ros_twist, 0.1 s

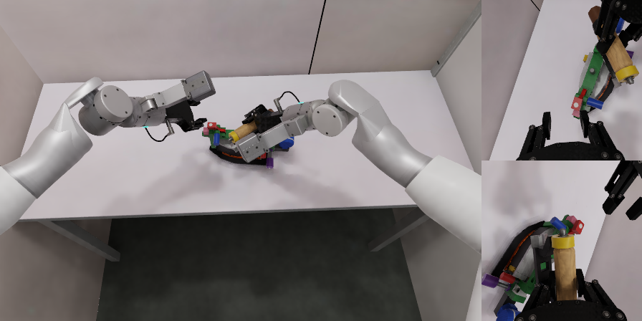R 593 -22 201, 36 60 -71, 59 45 68, 25. L 617 101 231, 51 -50 -70, -86 -36 -37, 39. Camera 147 -7 867, 47 1 -88, 0 -100 -1

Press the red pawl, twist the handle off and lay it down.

right_twist: {linear: {x: -0.129, y: -0.122, z: -0.110}, angular: {x: 0.02, y: 0.02, z: -0.49}}
right_gripper: {position: 0.000}
left_twist: {linear: {x: 0.000, y: 0.000, z: 0.000}, angular: {x: 0.00, y: 0.00, z: 0.00}}
left_gripper: {position: 0.040}
